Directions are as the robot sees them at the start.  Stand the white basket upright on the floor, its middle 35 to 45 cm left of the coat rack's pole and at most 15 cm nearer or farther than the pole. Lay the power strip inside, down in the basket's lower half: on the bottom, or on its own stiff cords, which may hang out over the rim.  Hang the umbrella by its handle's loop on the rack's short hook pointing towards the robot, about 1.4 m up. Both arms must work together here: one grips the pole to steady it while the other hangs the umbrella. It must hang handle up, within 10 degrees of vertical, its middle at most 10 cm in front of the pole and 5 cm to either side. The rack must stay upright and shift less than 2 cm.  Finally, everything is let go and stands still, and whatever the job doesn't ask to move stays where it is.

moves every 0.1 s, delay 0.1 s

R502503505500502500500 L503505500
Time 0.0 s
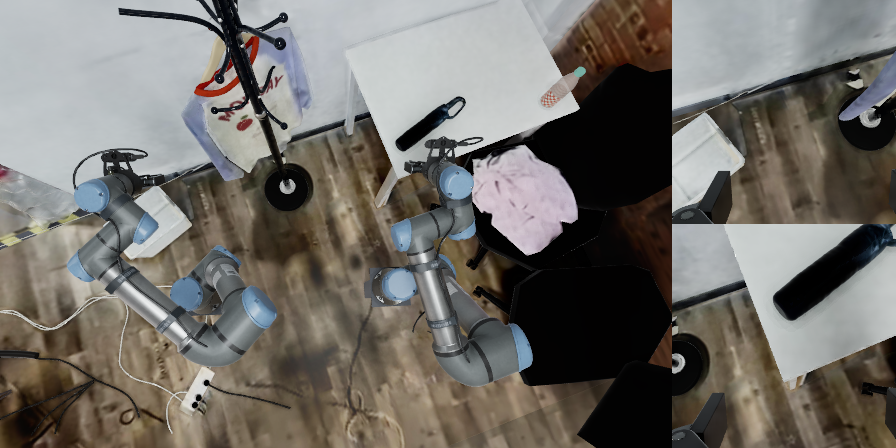C578 R579780363498586551600501501088 L356785351496588547600501506088

R503505510501504500500 L506510500499500500500
R508513523502510499500 L515524501497501500500
R510519532502514498500 L521534501496502500500
R513525541502518498500 L530550502495503500500
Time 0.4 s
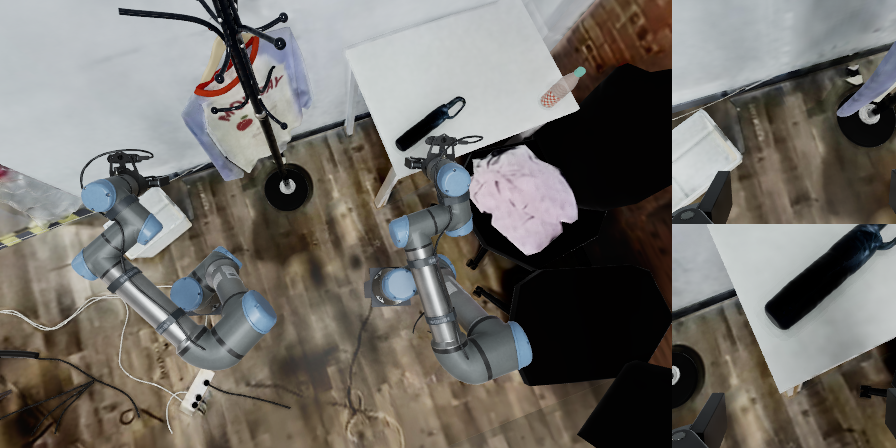C578 R581783369503585552600501493088 L359790352496589545600502505088

R514526544503519498500 L534557501494503500500
R515527546503520498500 L539563502493503500500
R516527546503520498500 L539564502493503500500
R516526546503520498500 L539565502493503500500
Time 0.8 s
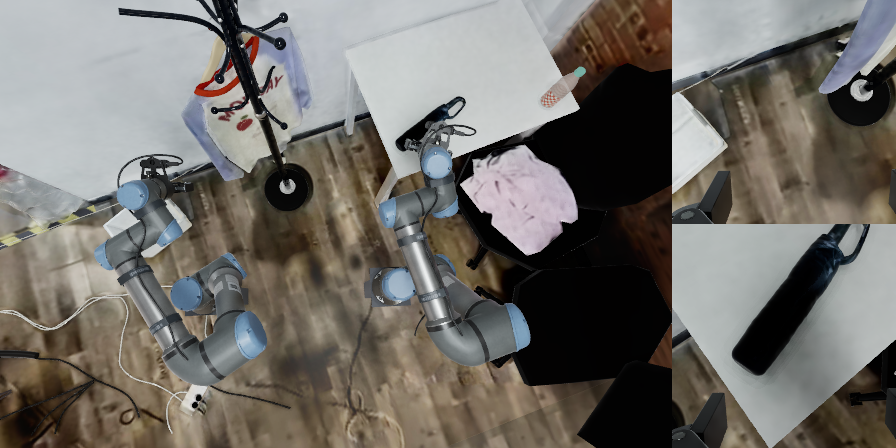C578 R586792385518583553595499469088 L372811352498593538600502501088

R516525546503519498500 L538565501493503499500
R515525546503520498500 L538565502493503499500
R516526546503520499500 L539564502494503500500
R516526546504520498500 L539564505496503500500
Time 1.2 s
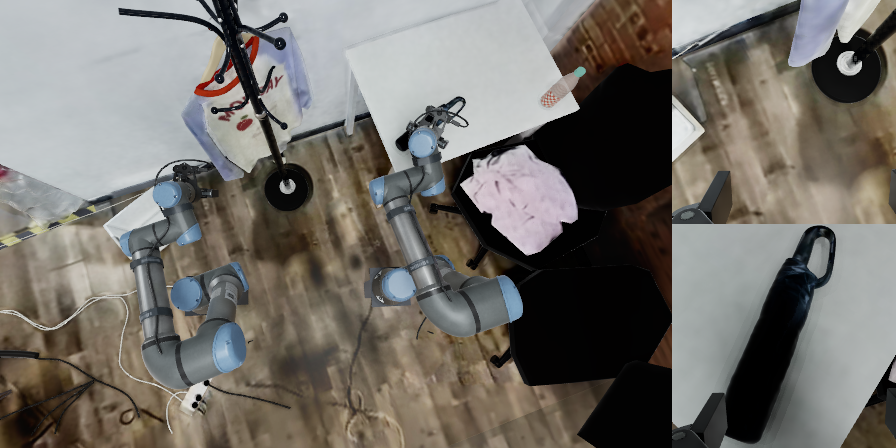C578 R592802402533581549584498446088 L386835353500595530600501497088

R516526546504520498500 L538564506497503500500
R514524543503519498500 L537565510500503499500
R513522540503517499500 L537564512503502499500
R510516529502512499500 L536564517507502499500
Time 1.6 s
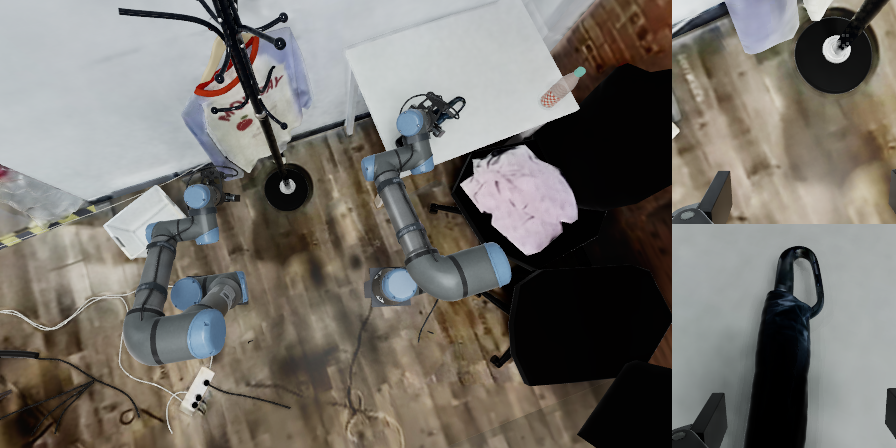C578 R597811418546578543568500427088 L400859356501596528600501494088

R507511519501508499500 L535564519509502499500
R503505508500504500500 L534563523512502499500
R502502503 L533563525515501498500
R501500501 L532561529519501498492
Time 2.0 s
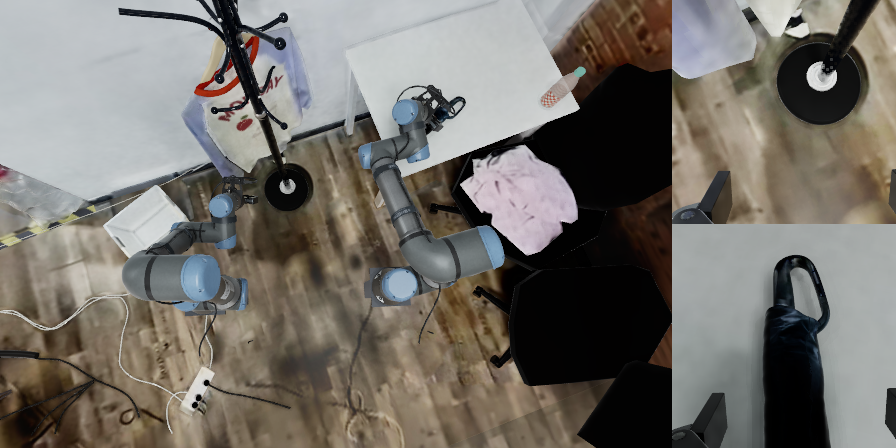C578 R599815425551577539561500421088 L413882364503591541600500491088

L531561531521501498492
L530559535524501498489
L528559538526501497500
L526555538527501497494
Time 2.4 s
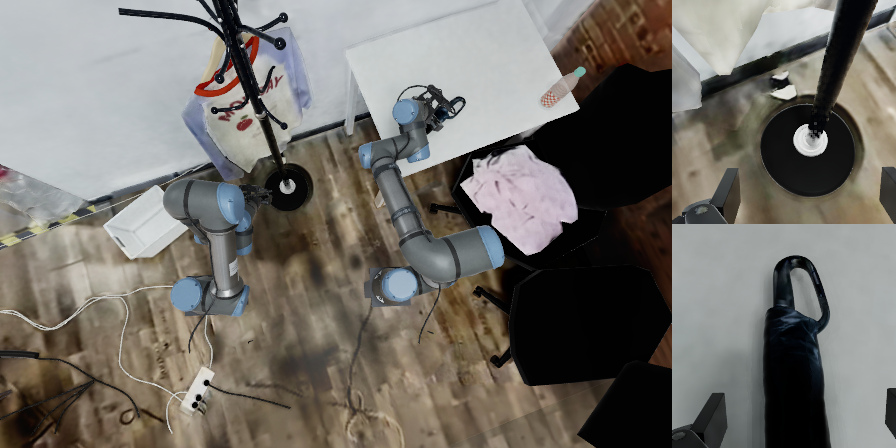C578 R599815425551577539561500421088 L424904377506576565600500490078

L524552538528500497500
L521545534526500497495
L518540531523500497500
L512527521515500499500
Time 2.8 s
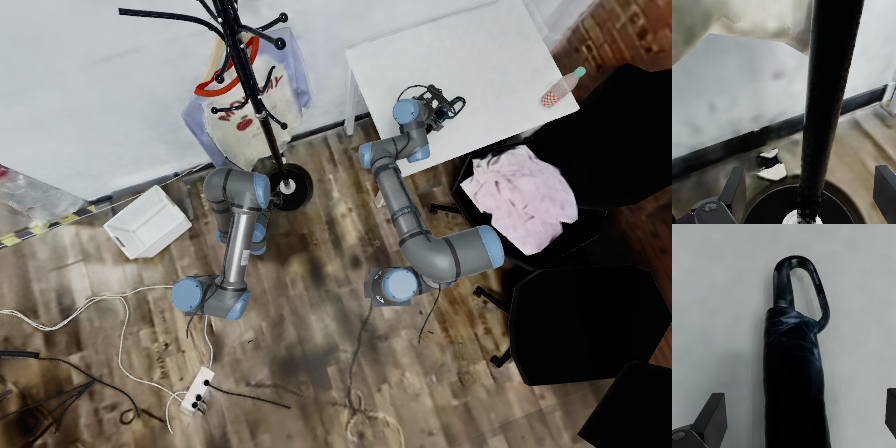C578 R599815425551577539561500421088 L433922390509549587599500490072

L508518514510500499500
L503507505504500500500
L502504502
L501500499
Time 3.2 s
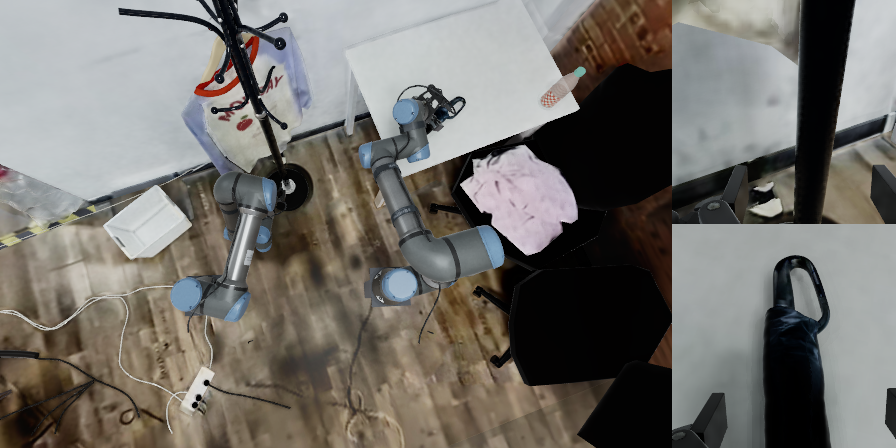C578 R599815425551577539561500421088 L435928395509538592599500490071

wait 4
R501505501 L502502505
R503510502 L504505510
R507523506500499500500 L509511524
R510533508 L512516533
R512542510 L512518535
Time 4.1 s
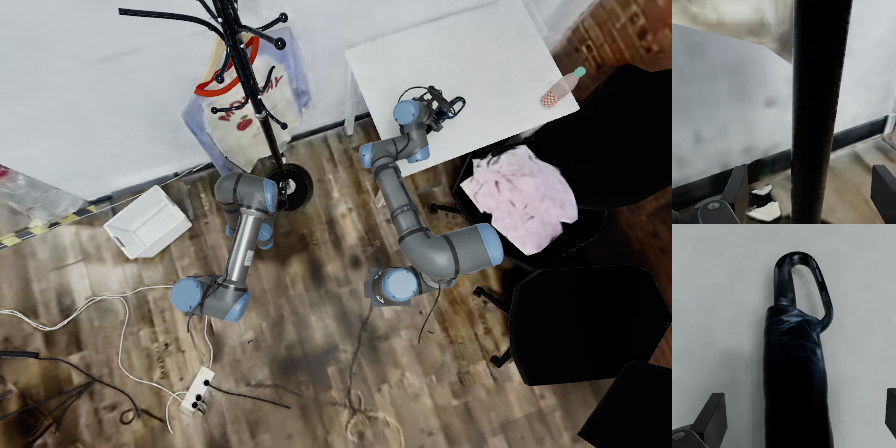C578 R601820426550577540561500421088 L438930401509538592599500490071

R512544511500499500500 L510516531
R510538508 L506514526
R507531506 L505512524
R505525503 L503512522
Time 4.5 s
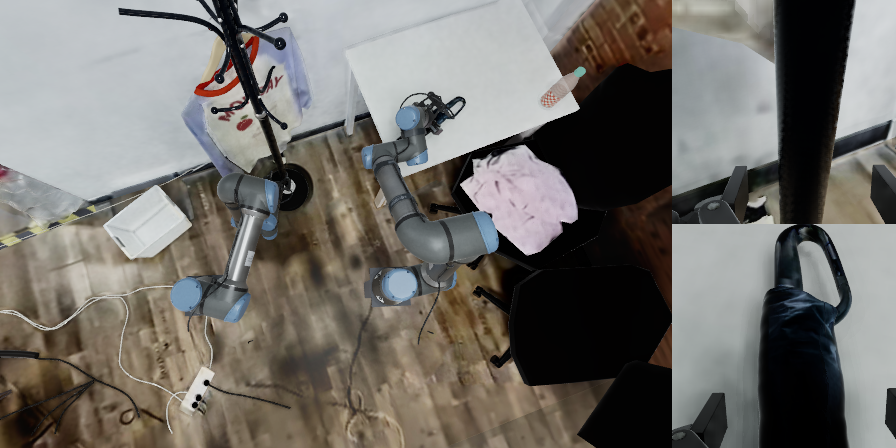C578 R605834430550577540562500422088 L441935412510538592599500490071

R504525503 L502512523
R504525502 L501510520
R503525502 L500509517
R503521501 L500505509
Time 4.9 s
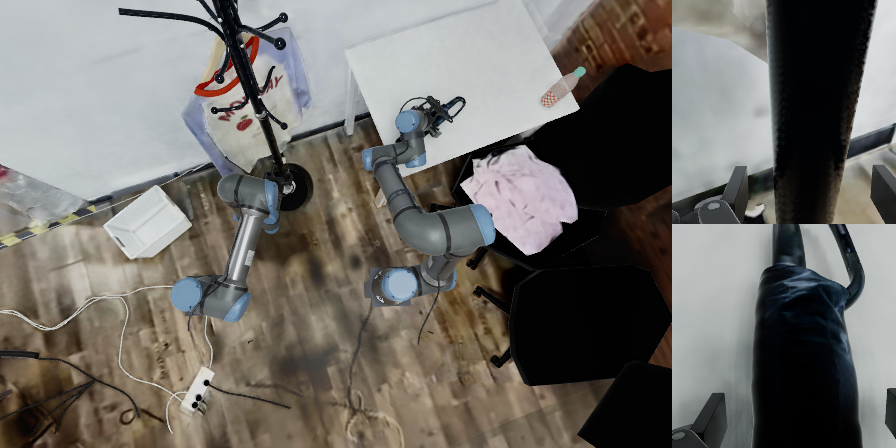C578 R606843431550577540562500422088 L442938420510538592599500490071

R502517500 L499504503
R502510500 L500502499
R501505500
R500501499500499500460 L499502500500500500460
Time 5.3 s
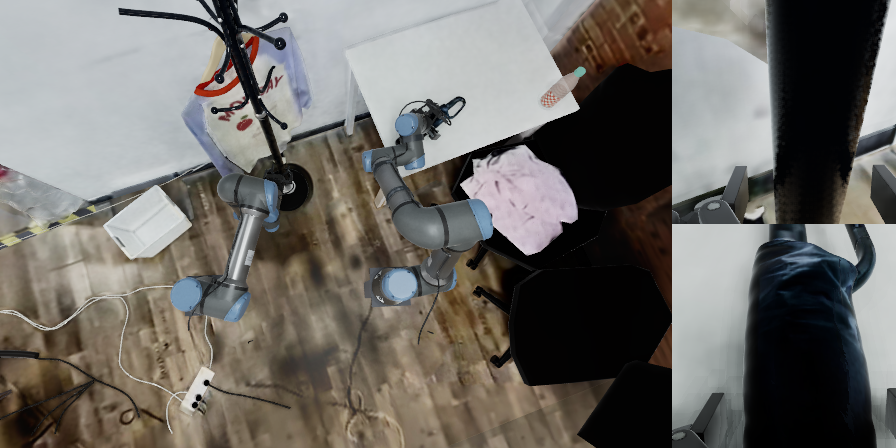C578 R607848432550577540562500422088 L442939422509538592599500490071

R500500499500499500460 L499502500500500500460
R500500499500500500460 L500502500500500500460
R500499500500501500460 L500501500500500500460
R500500500500500500460 L500501500500500500460
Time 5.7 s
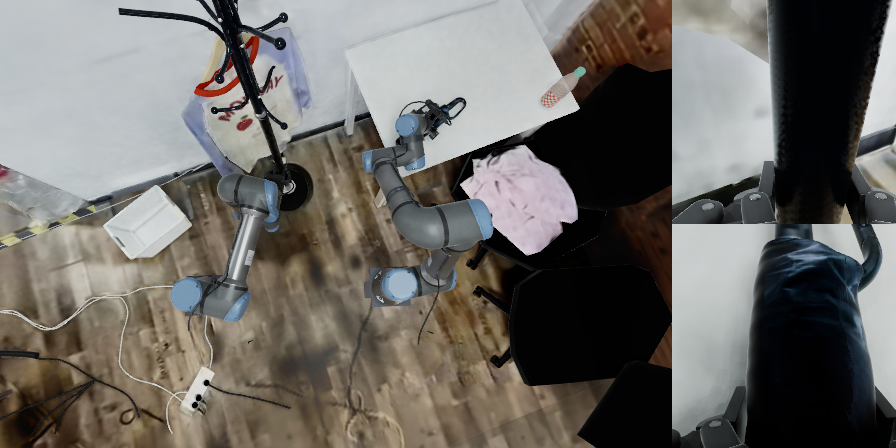C578 R607848432550577540563500422065 L442939422509538592599500490040

R500500500500500499460 L500501500500500500460
R500500500500500500460 L500501500500500500460
hold
hold
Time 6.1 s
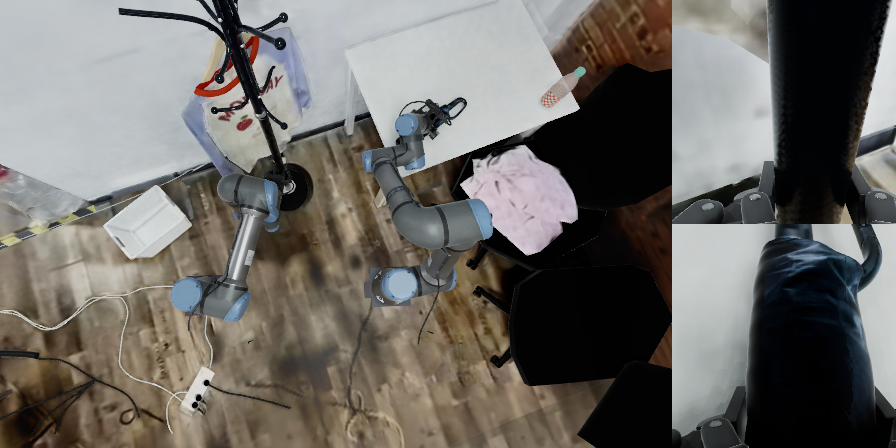C578 R607848432550577540562500422064 L442939422509538592599500490040

hold
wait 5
R498493500
R497487499
R494470499
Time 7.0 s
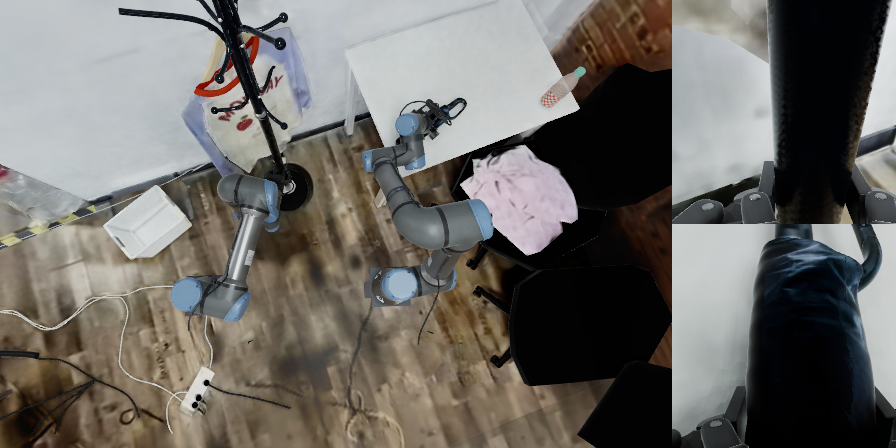C578 R607848431550577540562500422064 L442939422509538592599500490040

R493458499
R486440498503498499490
R482433496505495498490
R472428493510490497490
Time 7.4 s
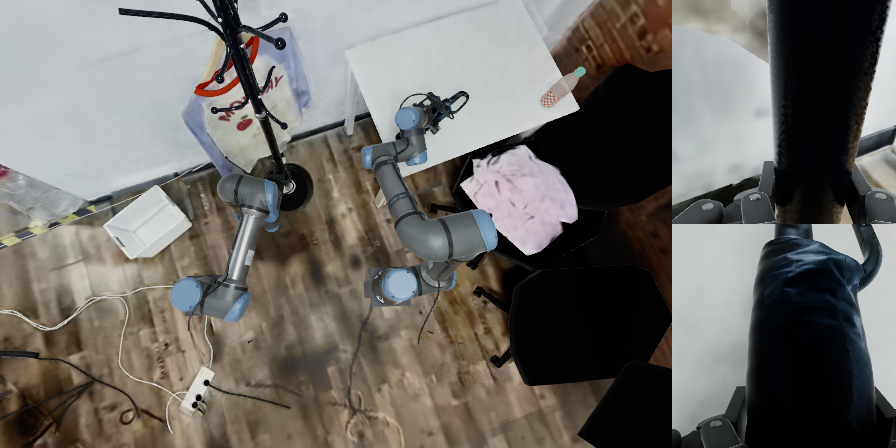C578 R604832430550576541564501423064 L442939422509538592599500490040

R468430492513486496490
R462438491517481495490
R461445491518479494490
R459453490519478494490
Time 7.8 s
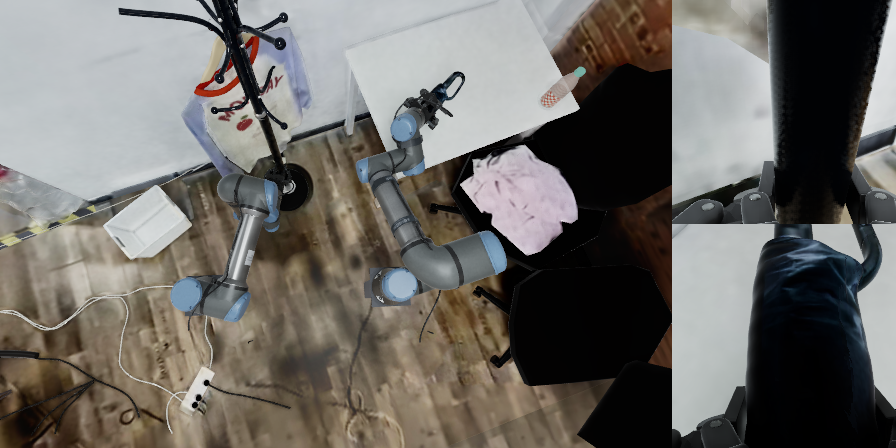C578 R591807427543565563577509437064 L442939422509538592599500490040

R460456489519478494490
R460458489520478494490
R460457489520478494490
R458456488520478494490
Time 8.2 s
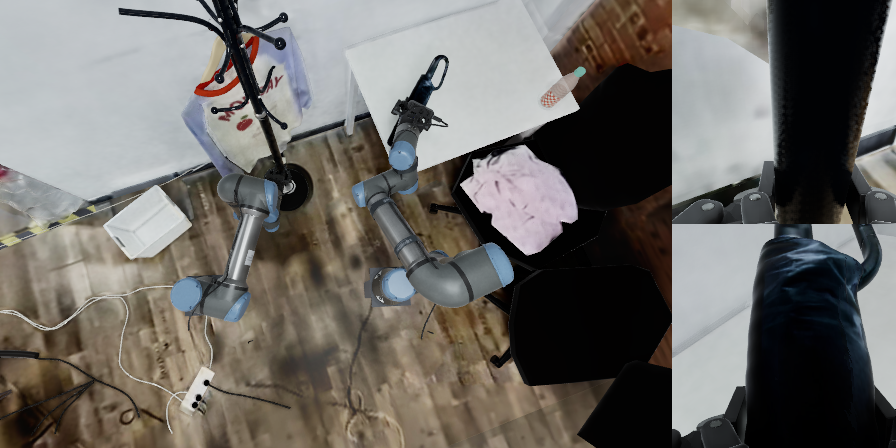C578 R577791424526543586592515465064 L442939422509538592599500490040

R457456487520478494490
R452455484520479494490
R450454482520479495490
R445453478520480495490
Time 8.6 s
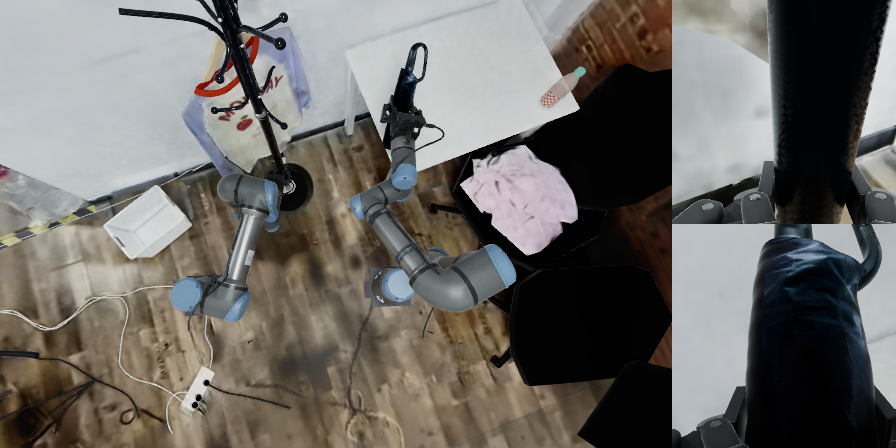C578 R560774419502518598599513495064 L442939422509538592599500490040

R444454476520481496490
R441456472518484497490
R442458471517485498490
R441461468515488499490
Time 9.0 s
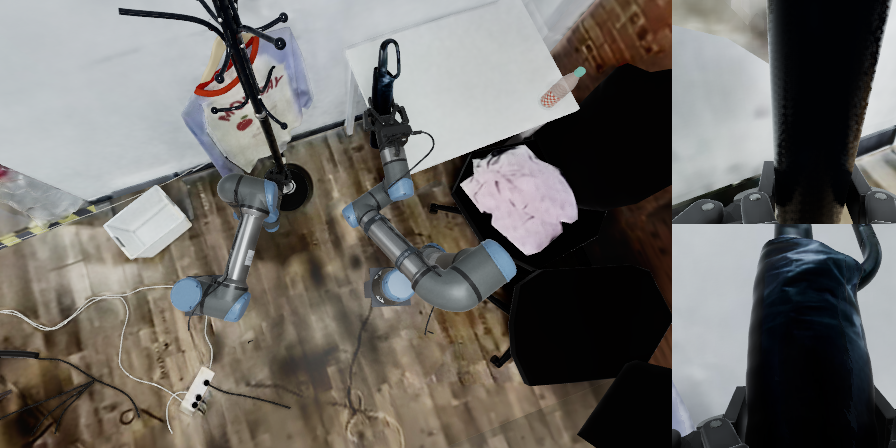C578 R539757409479494598598506521064 L442939422509538592599500490040

R441463468514490499490
R440464465512493501490
R441466464511495502490
R440468462510496503490
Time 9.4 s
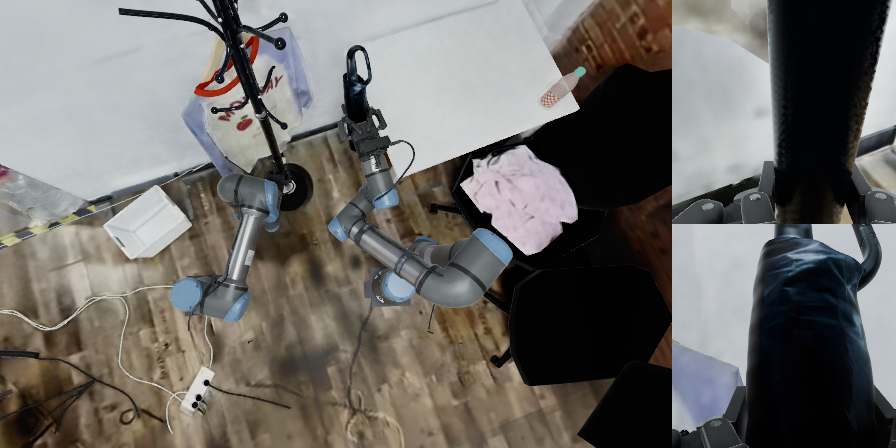C578 R517744397468478592594501533064 L442939422509538592599500490040

R440470462509497503490
R439471463508498503490
R439471463508499503490
R439472469508503502490
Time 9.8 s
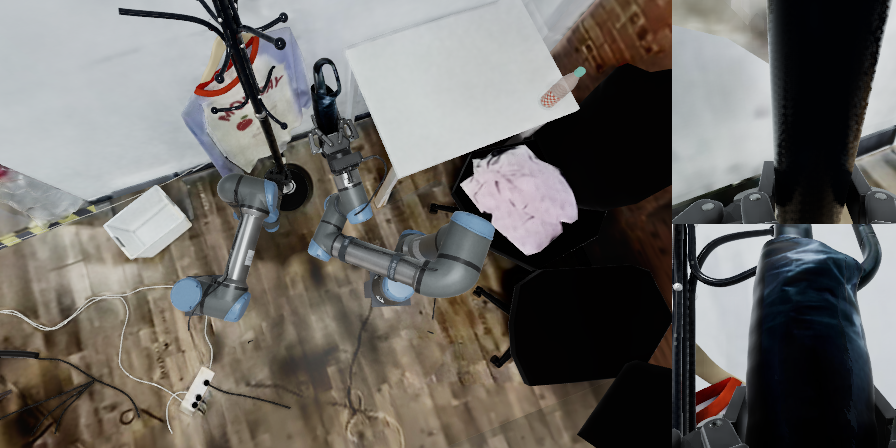C578 R495733383466466588593500537064 L442939422509538592599500490040

R439473474507505502490
R441477483505509502490
R444479487504511501490
R449482493504513501490
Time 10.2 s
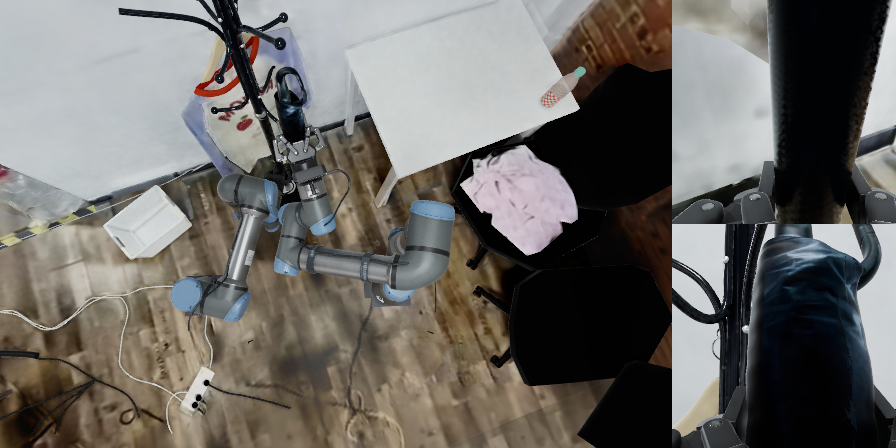C578 R473723374473458587596500529064 L442939422509538592599500490040

R452484496503514500490
R466489500502511500490
R476493500501508500490
R490498500500503500490
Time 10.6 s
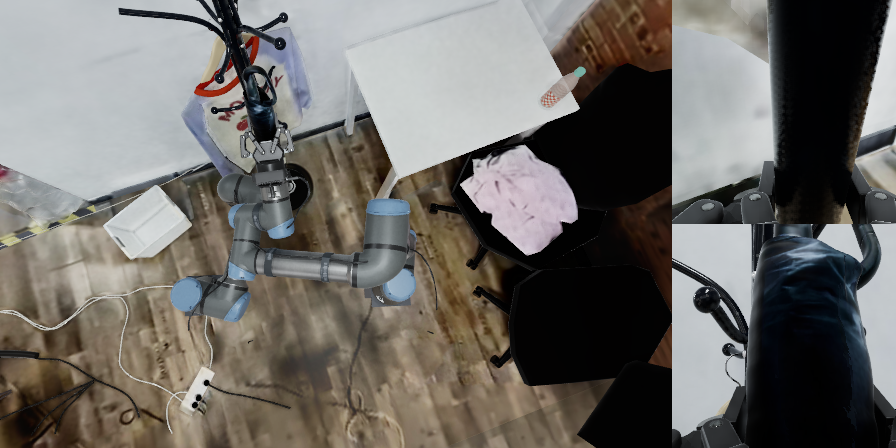C578 R458717373487455588599500514064 L442939422509538592599500490040

R494500500
hold
hold
hold
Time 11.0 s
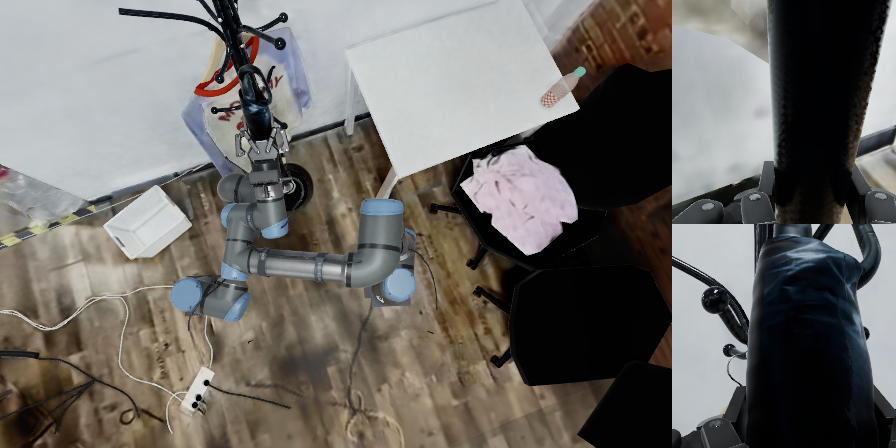C578 R456717373489455589599500512064 L442939422509538592599500490040

R494500499
R487500499
R471501498500501500490
R459501497500502500490
R451502496
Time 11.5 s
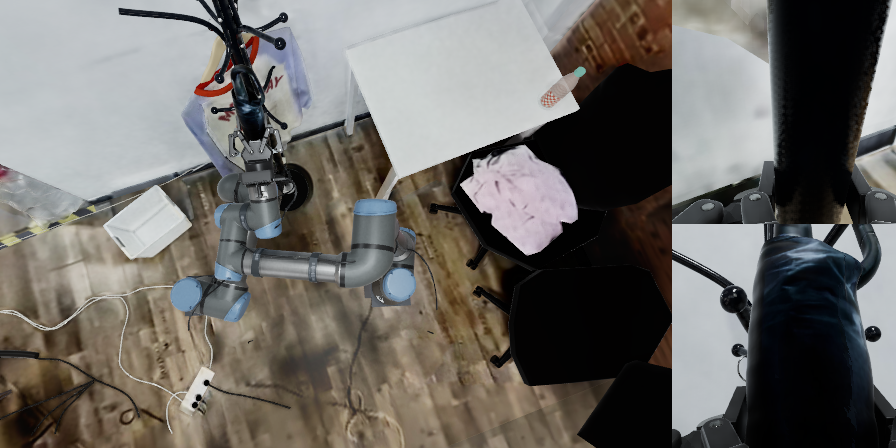C578 R449717373490455589599500512064 L442939422509538592599500490040

R451502497499502500490
R462504502
R473504507
R487505513
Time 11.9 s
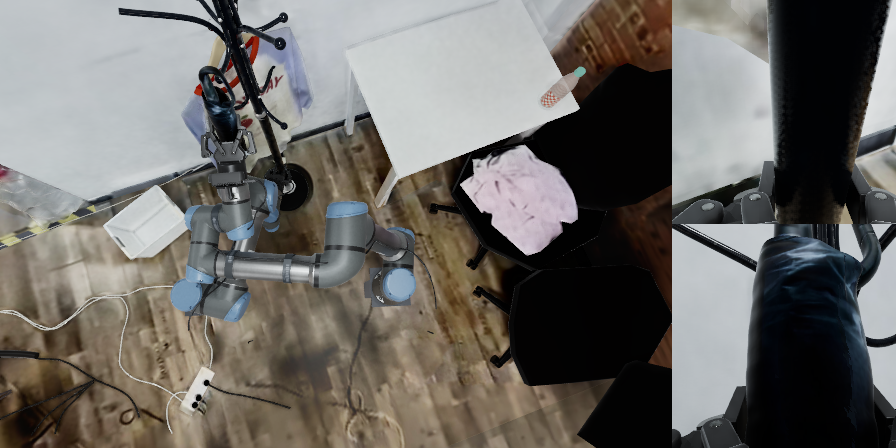C578 R433718373492456589600500510064 L442939422509538592599500490040

R492504515
R498504516
R499504515
R500504516
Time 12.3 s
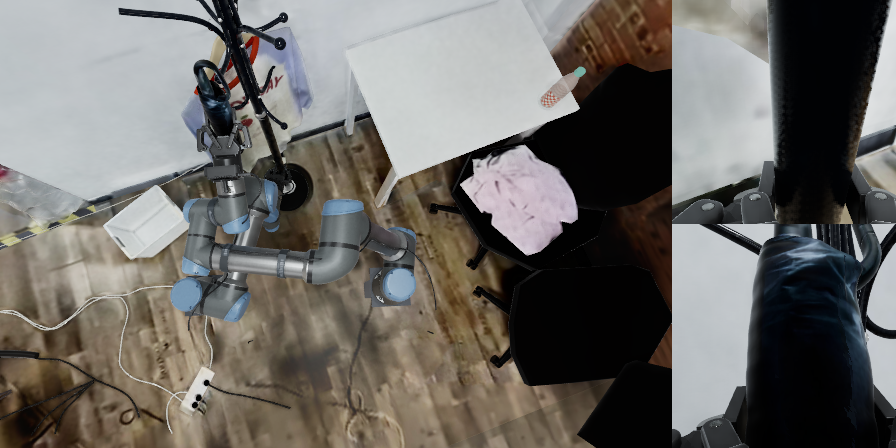C578 R431719378492456589600500510064 L442939422509538592599500490040

R499505516
R500505516
R500505516
R500506516501501500490
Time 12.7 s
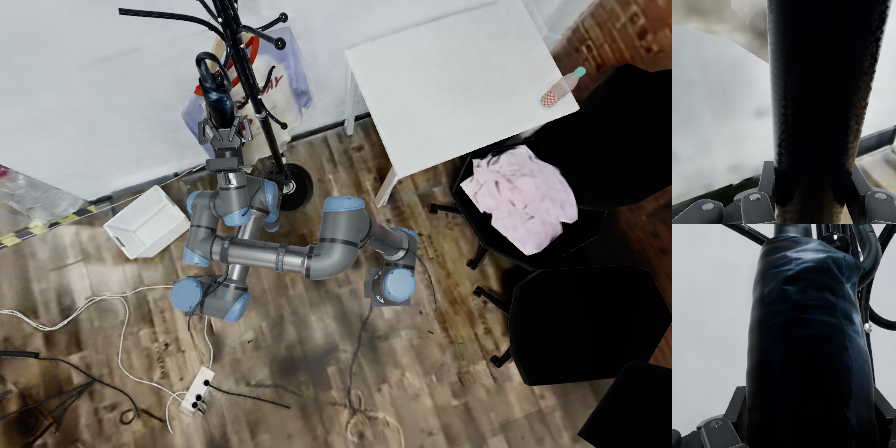C578 R431720383492456589600500510064 L442939422509538592599500490040

R500506516
R502508516502502500490
R503510517503502500490
R504513517504503500490
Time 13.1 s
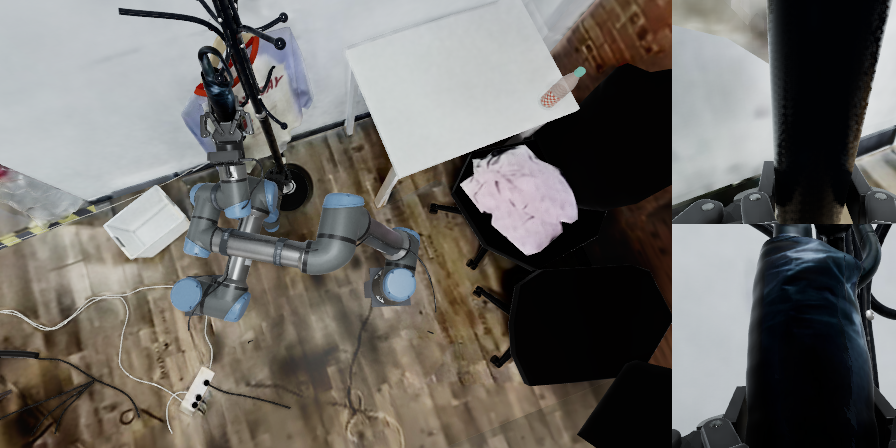C578 R431723389493454589600500508064 L442939422509538592599500490040

R504513517504503500490
R505513517505503499490
R505513517505504499490
R506513516506504498490
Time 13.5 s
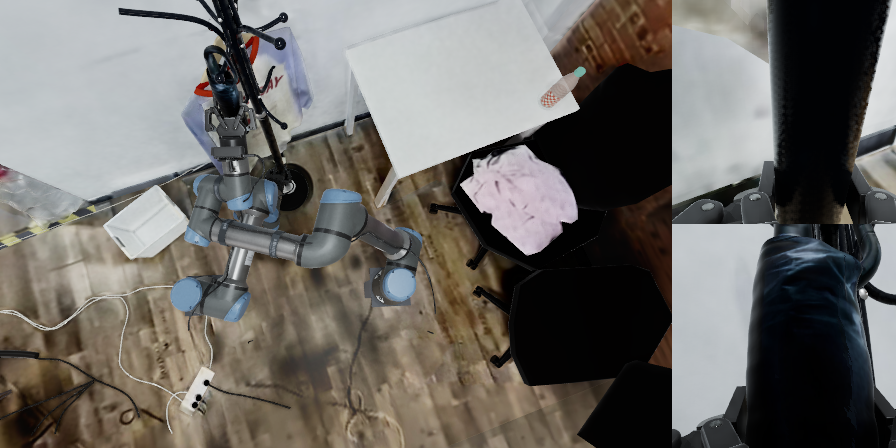C578 R433728395496449586600499504064 L442939422509538592599500490040

R505513516506505498490
R505513514506504498490
R504513512505504498490
R504513509504502498490
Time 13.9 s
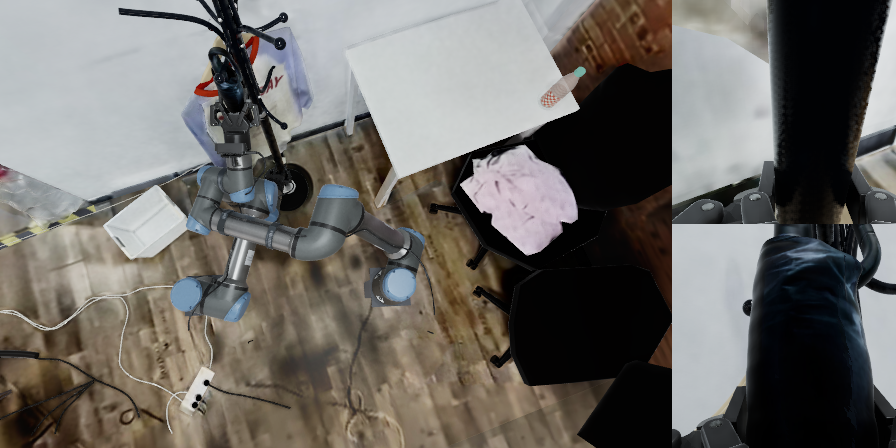C578 R435732401499443582600497499064 L442939422509538592599500490040

R503512507504502498490
R502512505503501499490
R502511504503501499490
R502507503
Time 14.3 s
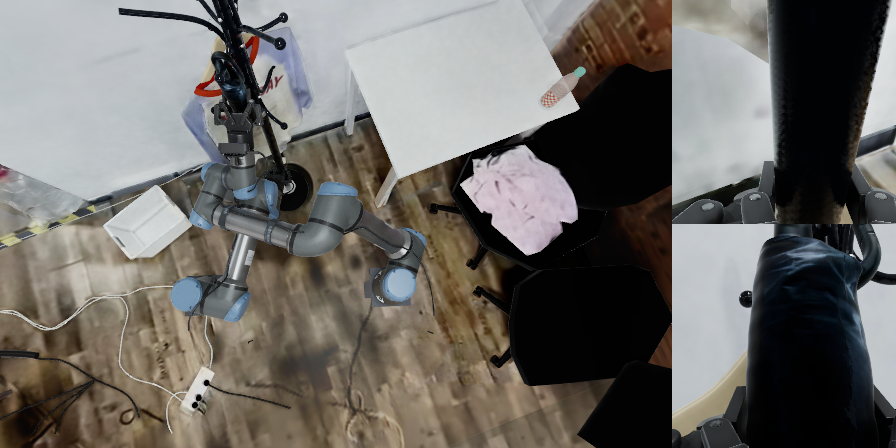C578 R436736403500439579600495496064 L442939422509538592599500490040

R500504502
hold
hold
hold
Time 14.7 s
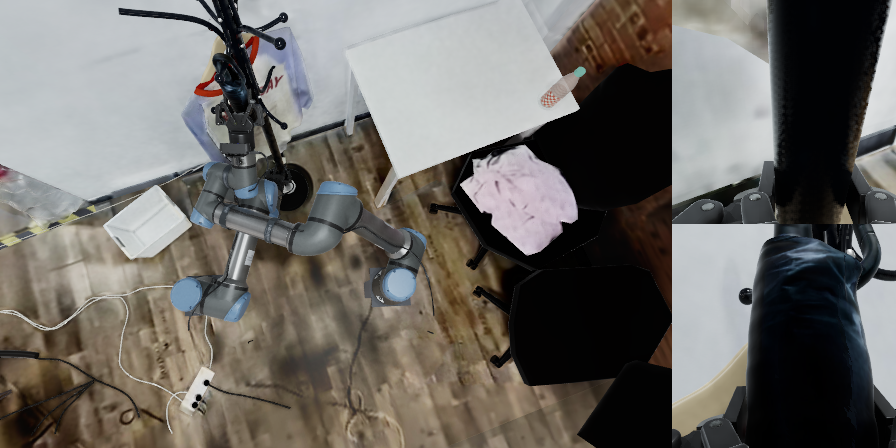C578 R436738404500438579600495496064 L442939422509538592599500490040

hold
R500500500500500500524
R501500500500500500524
R501500500500500500524
R501500500500500500519
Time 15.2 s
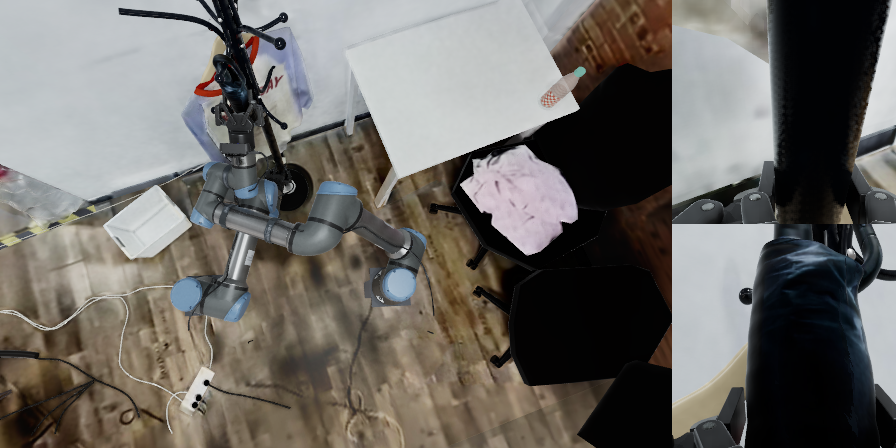C578 R436738404500438579600495496075 L442939422509538592599500490040

R501500500500500500507
hold
hold
hold
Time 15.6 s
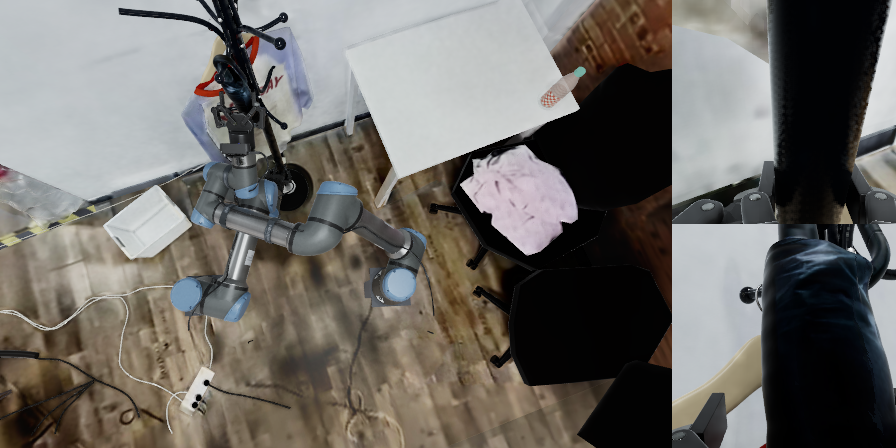C578 R436738404500438579600494496088 L442939422509538592599500490040

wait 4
R500499494498500501500
R500498489497499501500
R499497475494497502500
R499497466493495503500
